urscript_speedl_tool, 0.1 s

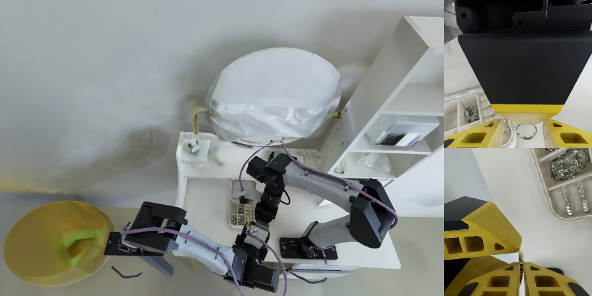R 153 788 247, -20 86 -46, 39 50 77, 3. L 142 797 232, 40 32 86, 91 -2 -42, 30. Camera 896, 2 82 57, 100 -3 0

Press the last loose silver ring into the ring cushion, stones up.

speedl(in_tool([0.000, 0.000, 0.000, 0.00, 0.00, 0.00]), a=5) # right
rq_move(255) # right
speedl(in_tool([0.000, -0.003, -0.015, 0.00, 0.00, 0.00]), a=5) # left
rq_move(169) # left
